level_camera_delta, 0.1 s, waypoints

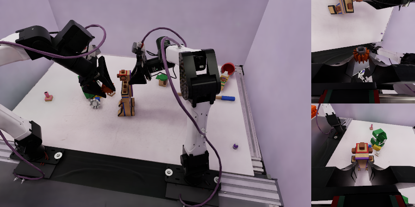R -104 538 682, -96 28 -6, -7 -1 100, 31. L -163 462 523, 57 78 26, 80 -60 2, 44. Camera 727, 0 71 70, 100 0 0

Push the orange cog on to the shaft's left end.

R501499501500499501489 L526529536504496488489
